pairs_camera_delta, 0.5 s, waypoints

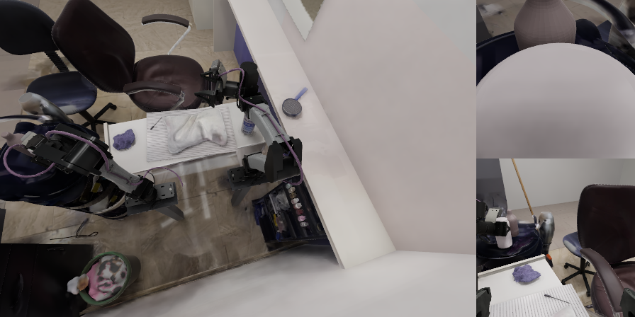R -137 -274 703, -99 -15 2, 15 -90 41, 88. L -783 -35 772, -87 -16 46, 36 -84 39, 71. Camera 899, 12 -39 -91

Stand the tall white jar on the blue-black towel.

R: grip=+1 | L: position x=+1 y=+9 z=-2 rotation rx=+0.1 ry=-1.4 rz=-1.0 grip=-6
